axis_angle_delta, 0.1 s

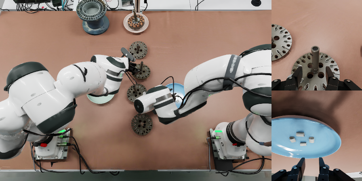R 247 -210 76, 43 -62 -65, 81 59 -2, 32. L 417 13 88, 30 -64 -71, -80 -57 17, 51. Camera -93 25 1043, 34 0 -94, 0 -100 0

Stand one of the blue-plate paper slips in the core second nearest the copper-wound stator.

right position: 0.3 -1.1 0.0; rotation: -0.35 -0.74 -0.57 2.7; gripper: 3.2
left position: 0.0 0.0 0.0; gripper: 5.0
